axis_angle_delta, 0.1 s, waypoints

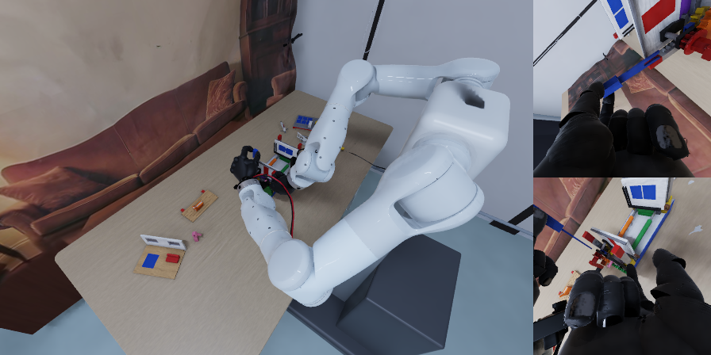R 383 58 141, 19 -78 -60, -58 -58 57, 44, tips 0 -123 193, 2 -175 196, -6 -136 119, 4 -135 105, 26 -135 103. L 510 79 231, -1 -97 23, 100 -1 2, 12, tips 22 141 187, 22 165 183, -2 143 106, 14 142 90, 40 133 86. Camera 75 610 843, 39 -54 -75, -81 -59 0

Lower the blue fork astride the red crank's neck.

right position: 0.0 0.0 0.0; rotation: 0.92 0.29 -0.27 0.5; gripper: 4.5; thumb: 0.1 -0.1 -0.1; index: 0.1 0.1 -0.1
left position: 1.1 -0.8 -0.2; rotation: -0.74 0.39 0.55 2.7; gripper: 0.0; thumb: 0.0 0.0 0.0; index: 0.0 0.0 0.0; little: 0.0 0.0 0.0
